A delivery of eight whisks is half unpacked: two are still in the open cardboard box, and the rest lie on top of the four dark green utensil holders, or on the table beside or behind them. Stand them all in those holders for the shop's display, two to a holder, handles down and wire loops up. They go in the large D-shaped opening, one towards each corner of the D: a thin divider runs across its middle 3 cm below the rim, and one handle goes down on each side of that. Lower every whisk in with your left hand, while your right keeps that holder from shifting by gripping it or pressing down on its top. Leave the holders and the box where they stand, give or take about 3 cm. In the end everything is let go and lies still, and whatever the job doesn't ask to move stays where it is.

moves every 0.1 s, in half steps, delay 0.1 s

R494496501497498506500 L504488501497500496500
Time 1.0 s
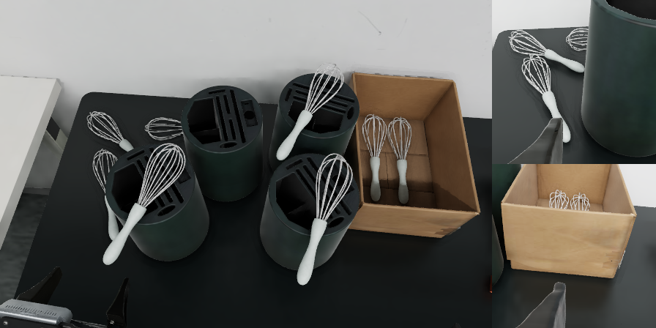C563 R587649262510533594599491492100 L442653282515537592599501484101

R486494502491496511500 L508476503495502493500
R469484506479492527500 L522444511486504484500
R453474512469490538500 L533410520480504472500
R436466521456488550495 L549384536475504463495
R425464526449490555495 L561374550470504460495
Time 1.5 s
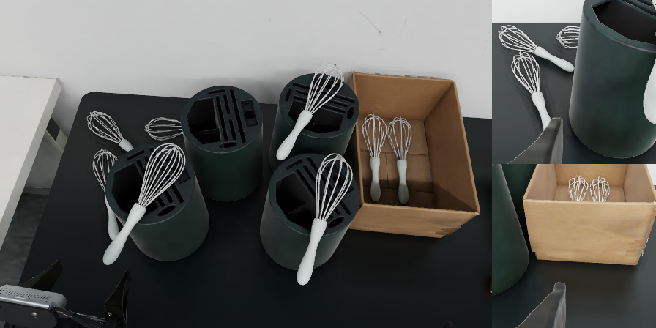C563 R582646263500546589600505497099 L445645283519544588598492483099

R416466535444492552490 L571372565468506460490
R410468540444494546490 L579374576469504462490
R411472544444498536490 L584380584473504463490
R413476546447500525490 L586384587475504467490
R410478550450502519490 L584388590480504470492
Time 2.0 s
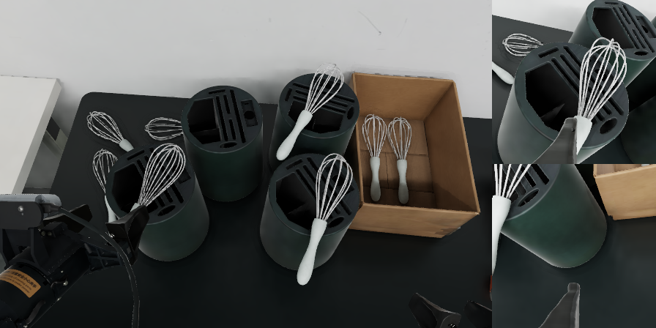C563 R563639270475572565593537494082 L459619298534555577592464485082

R408482553453502514490 L589390591482504472500
R408484554459502509490 L593394593486504472500
R406486555463504507490 L595396592488502471500
R406488551466504504490 L590404587490502473500
R410490548472506502490 L587408581495502474500
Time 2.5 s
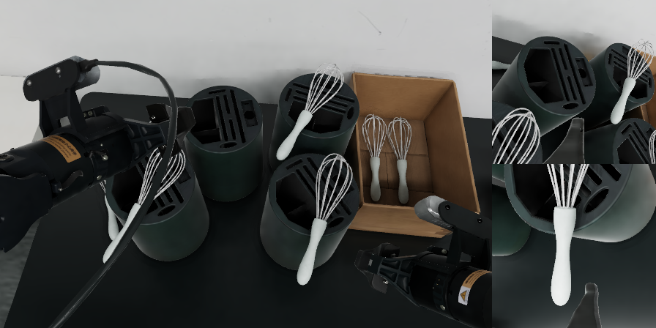C563 R544635281469586540589541481063 L476598319545556569584447488077

R425492540480506499490 L573422567497502478500
R438496534483504496490 L564436554498502482500
R461498523489504495491 L545456536498502486500
R474500516493502495494 L533468522499502490500
R489500508 L522480511501502494500
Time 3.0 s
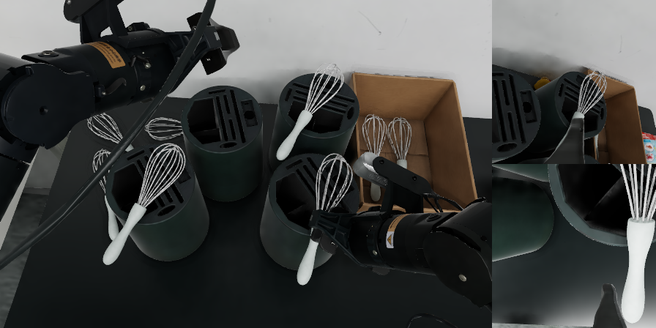C563 R529633289469591529588539473046 L488586332551552569578438490077

R497502504 L515486504
R501502504 L510490501
R503502504 L510490501
R503502504 L510490501
L510490501
R502502502 L510490501
L510490501
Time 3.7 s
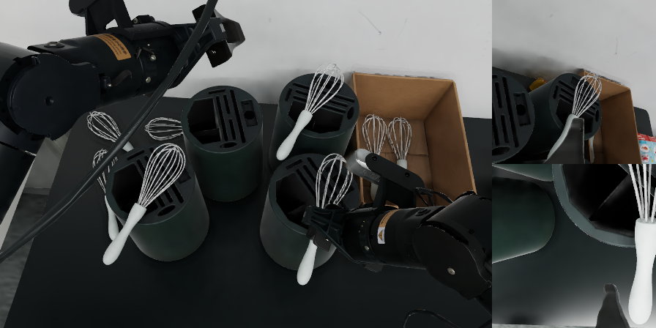C563 R528633289470591528588538472044 L490585333552552568577437489077

L508492501
L506492501
L504492501
L506492501
L506492501
L504492501
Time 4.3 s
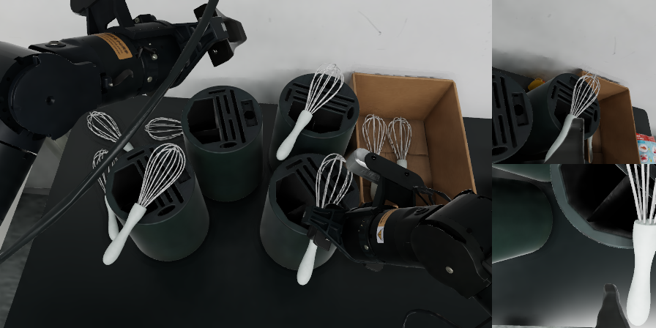C563 R528633290471591528589537472044 L490585333552551568577437489077

L506494501
L506494501
L504492501
L506492501
L506494501
R495488509502500500500 L506494501
R492476515 L506494501
R514442500510502497500 L504494501
R540418483514506496500 L504494501
R522486483497502490500 L506494501
R493560493478498485500 L506494501
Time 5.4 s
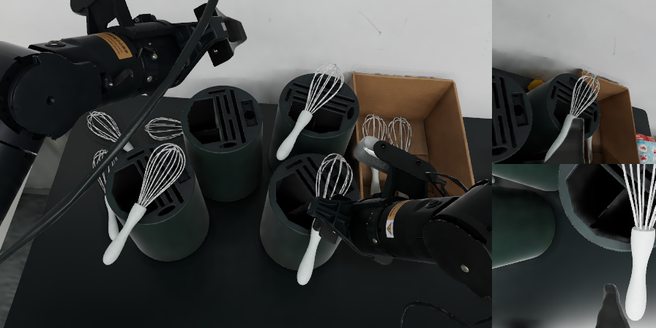C563 R530626290474591532589536472044 L490585333552551568577437489077

R474612501470496484500 L506494501
R469630506470496484500 L504494501
R476602503479498491500 L504494501
R480574501487498496500 L504494501
R486544500 L504494501
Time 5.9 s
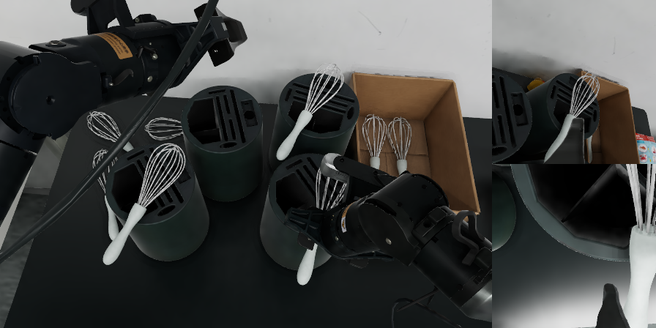C563 R527645290484598515593520470044 L490585333552551568577437489077

R490528499 L504494501
R494516499 L504494501
R496510497 L504494501
R496506497498502502495 L504494499
R496506497498502502495 L502496500
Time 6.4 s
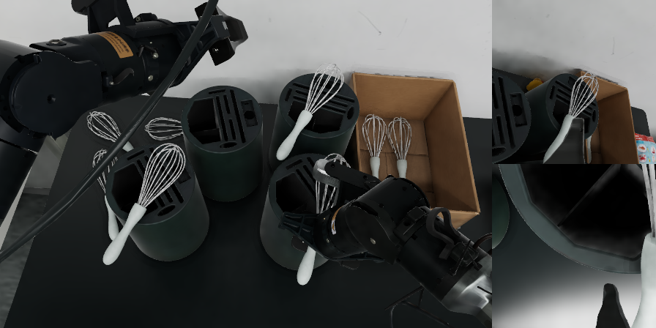C563 R526649291485598514594519470043 L490584333552551568576437489077

R496504497498502502490
R496504497498500502490
R496504497498500502490
R496504497499500504490
R497504496499502504490
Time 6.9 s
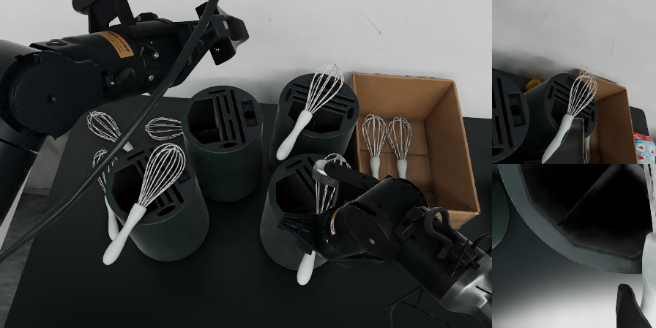C563 R526649291485598514594518470026 L491584333553551568576436489077

R497502496498500502490
R497504496498500502490
R497502496500500502492
R497502496500500502494
R497504496498500502495
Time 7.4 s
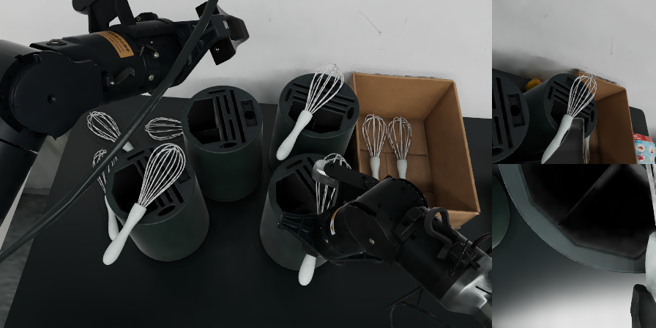C563 R526649291485598514593519470010 L491584333553551568576436489077

R497504496498502502495
R497502496498502502495
R497502496498500502495
R497502496498500502505
R497502496
R497502496
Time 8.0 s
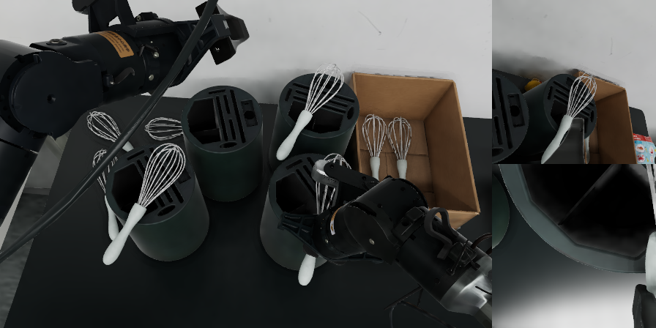C563 R526649291485598514593519470009 L491584333553551568576436489077

R497502496
R497502496
R497502496
R498502498
R498502498
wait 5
R502496498500500502500
R504488497502500502500
R508452497509498507500
R511418494517494510500
R508398517535480507500
R504394544551468501500
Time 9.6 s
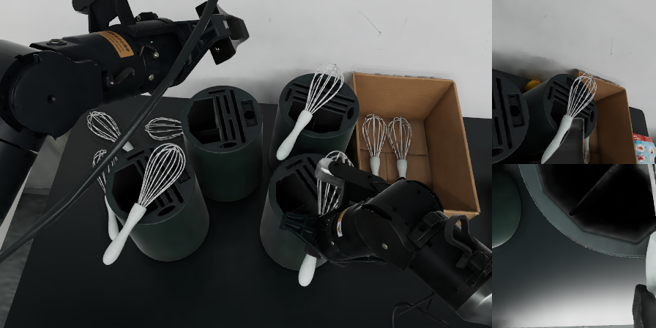C563 R525641290479596519593525474009 L491584333553551568576436489077

R500412577559462490500
R499428599566460481500
R498440607567460475500
R494450608565458471500
R492456604562458466500
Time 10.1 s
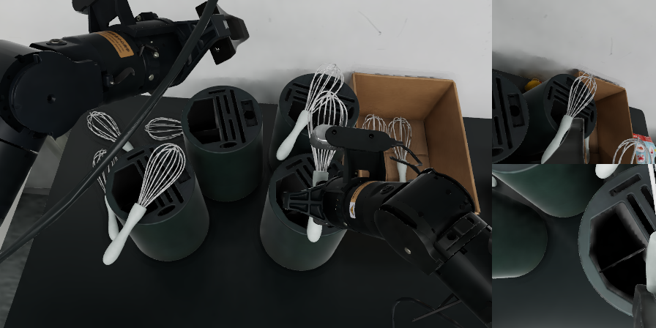C563 R525631305479587545598521506009 L491584333553551568576436489077

R489456600560458464500
R490454594559458460500
R488452590557458458500
R489452582553460459500
R488454576549462459500
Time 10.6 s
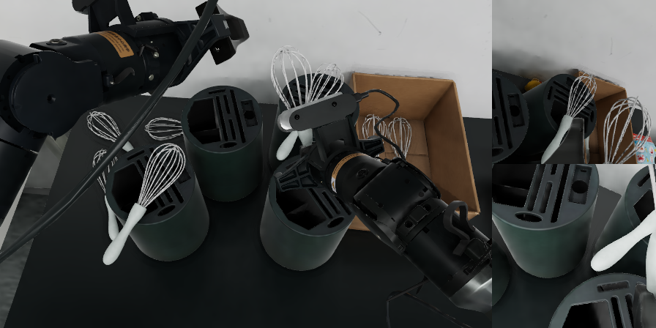C563 R523627323481572567592489537009 L491584333553551568576436489077

R490456562542470464500
R495460553536476469500
R499464538527484478500
R500466530522488485500
R501470520517494492500
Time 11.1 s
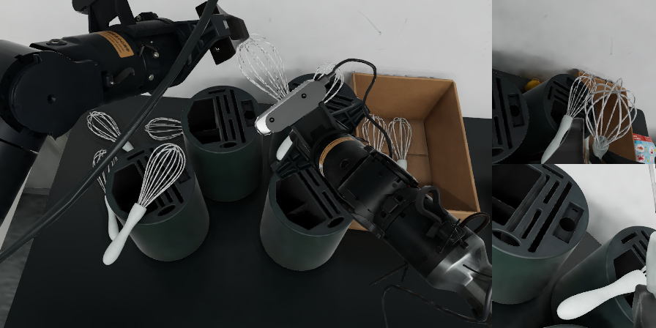C563 R521624333481561577578462549009 L491584333553551568576436489077

R502472516512496496500
R502474512510498499500
R501476510508498501500
R501476510508498501500
R501476510508498501500
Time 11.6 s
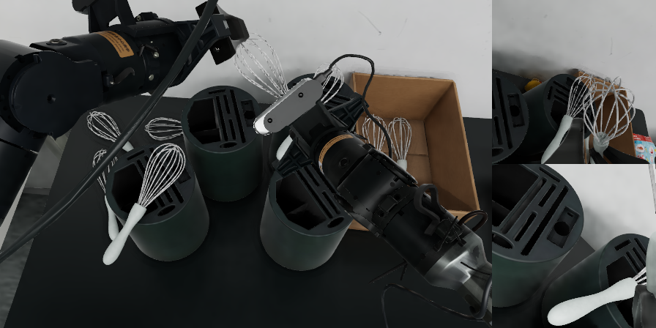C563 R521623334481559578576458550009 L491584333553551568576436489077

R501478508508500501500
R501478508506500501500
R501478508506500501500
R501478508506500501500
R501478508506500501500
R501478508506500501500
R503478508506500501500
R503480506506500501500
R501480506506500501500
R503480508506500501500
R503480508506500501500
R501484506 L504492503
R501488504504500501500 L509486507500504498500
R500490502 L515520510488506504500
R500492502502500500500 L519562508477508509500
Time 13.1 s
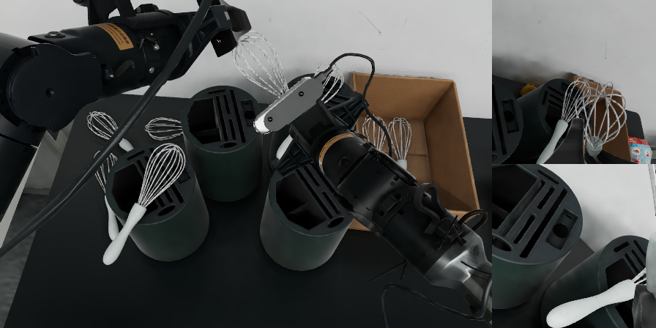C563 R521623334481559579576458550009 L492582334554549568575435487077

R500492502 L540588529475508507500
R501488504 L559594551478506501500
R501488504 L557576551488504500500
R500488502 L550554542496504499500
R501486504 L534528526
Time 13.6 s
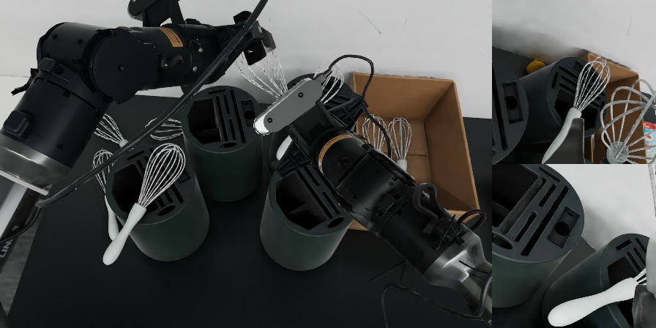C563 R521624334481559578576459550009 L500598342555559559577436494077

R501486504 L522510515
R500486502 L513502506
R500486502 L508500501
R503486504 L506500499500500500495
R503486504 L506500499500500500495
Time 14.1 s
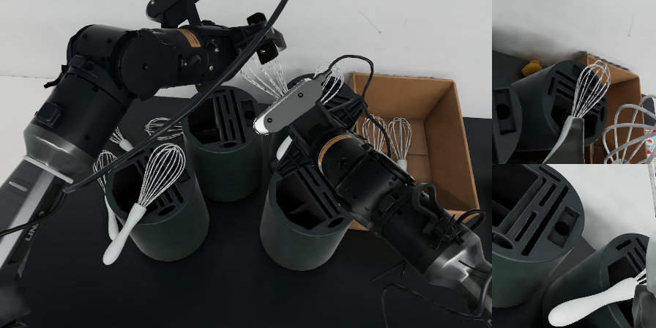C563 R521624334481559578576459550009 L503601345555559559576435493075

R500486502 L506500499500500500490
R500486502 L504502499500500500490
R501486504 L502502500500500500490
R503486504 L502502500500500500490
R503486504 L502504498498502502490
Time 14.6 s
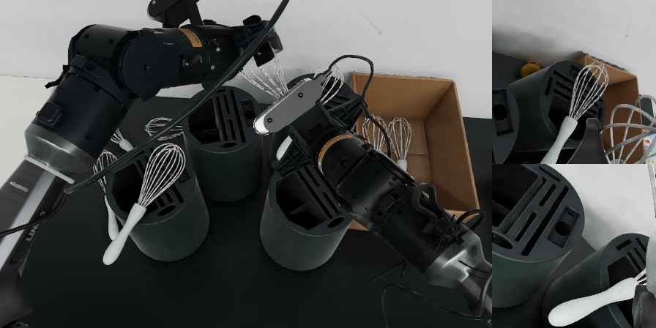C563 R521624334481559578576459550009 L503600345556558559576435493058

R500486502 L502504498498502502490
R500486502 L502502498500502500490
R500486502 L501500496500502500490
R501486504 L501500496500500500490
R503486504 L501500496500500500495
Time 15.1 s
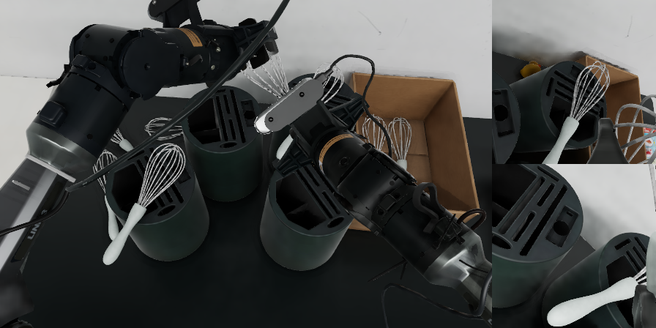C563 R521624334481559578577459549009 L503601345555558559576435493046

R500486502 L501500496498500500495
R500486502 L501500496498500500495
R500486502 L501500496500500500505
R501486504 L501500496
R500486502 L501500496
R500486502 L501500496
R503486504 L501500496
R503486504 L501500496
R500486502
R500486502
R500486502
R501486504
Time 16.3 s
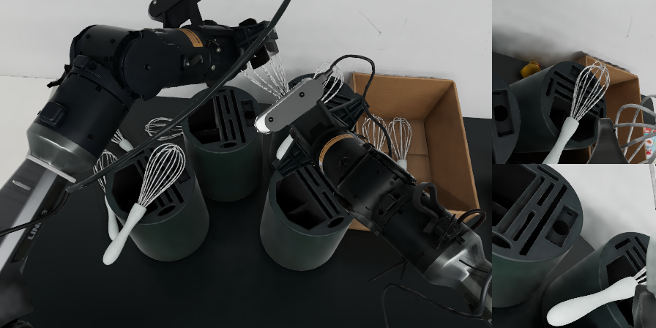C563 R521624334481560578577459549009 L503601345555558559576435493046

R500486502
R500486502
R500486502504498499536
R500486502504498499536
R500486502504498499523
R498484502 L496498503
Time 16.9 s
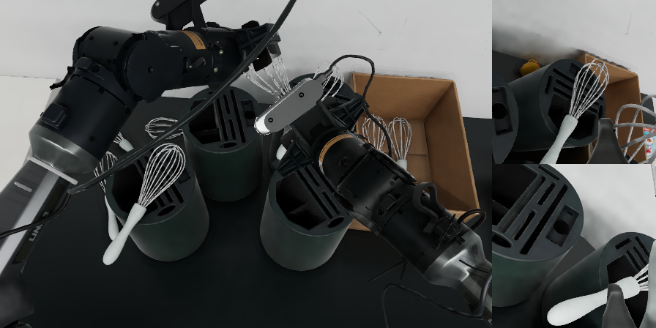C563 R521624334481560578576459550044 L504601344556558559576435492047

R498484502 L496498503
R500484502 L496498503
R501484504 L496498503
R502480498 L495498509503502504500
R503478490 L492498515507504507500
R502468469501500504500 L478480535520514514500
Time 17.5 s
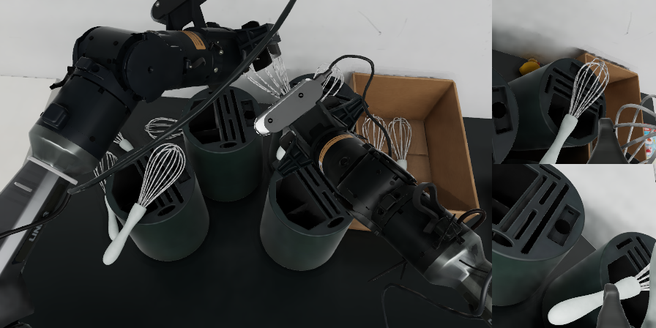C563 R521624334481560578576459550044 L504601344556558559576436492047

R504458453499500506500 L465466553529524520500
R481478476492498515495 L447464555537530533500
R459504507487496522495 L437470545538534545500
R439534538482494529490 L437486541537538552500
R427554558478494533490 L439496540537542554500
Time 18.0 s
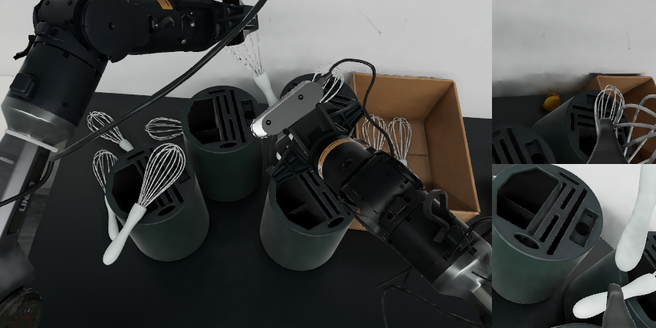C563 R515625331473564572579471555036 L494593353555556561583460462047

R430556568480496535490 L441504540535540550500
R434548567485496536490 L445506540532540546500
R451542555490498530490 L456518532523532535500
R466538545495500525490 L465528525514526526500
R482526529500500516490 L480534517504514516500
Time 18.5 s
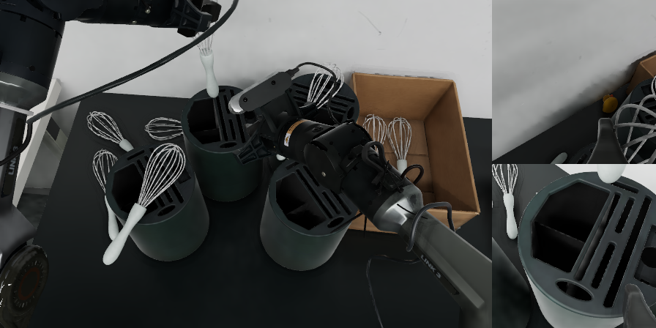C563 R503640341459568561581496558019 L485593359554560560577493437047

R492514519505500507492 L489532511499508508500
R500496512506500503494 L497524506
R503490510506500501495 L497518506
R503488508504500501495 L497512506
R503490508 L497508506
